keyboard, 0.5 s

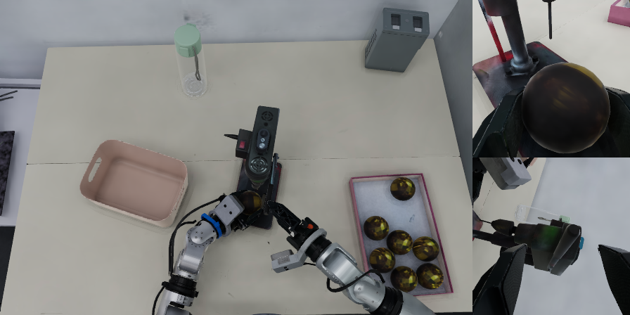R 85 860 245, -67 18 72, -25 -97 1, 61. L 45 1033 315, 75 28 60, 63 0 -78, 56. Camera 1079, 1 92 39, 100 -1 0

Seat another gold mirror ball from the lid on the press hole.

R> d91 f31 w41 k17 e11 j14 z7 L> a86 r66 w2 k3 q16 j1 x7
